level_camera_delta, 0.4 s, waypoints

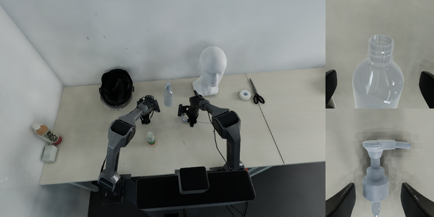R 160 1024 534, 0 100 -1, 18 1 98, 53. L -159 999 562, -34 92 19, 25 28 -93, 98. Camera 1050, -2 85 52, 100 2 0

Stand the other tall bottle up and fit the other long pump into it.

R496511498500498501499 L494515503499500504501
